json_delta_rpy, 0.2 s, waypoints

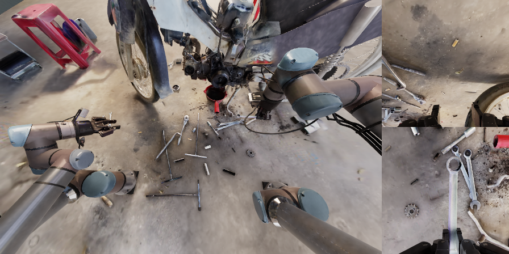R 385 -311 270, 0 -15 -99, 100 0 0, 12. L 310 489 243, 52 -48 -71, 68 74 0, 48. Camera 72 -2 782, 41 8 -91, 8 -100 -6

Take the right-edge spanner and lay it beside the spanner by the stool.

{"right": {"position": {"x": 33.7, "y": 110.3, "z": 5.4}, "rotation": {"roll": 0.9, "pitch": 0.0, "yaw": -3.7}, "grip": 0.00}, "left": {"position": {"x": 0.2, "y": 0.0, "z": 0.1}, "rotation": {"roll": 0.0, "pitch": 0.0, "yaw": -0.1}}}
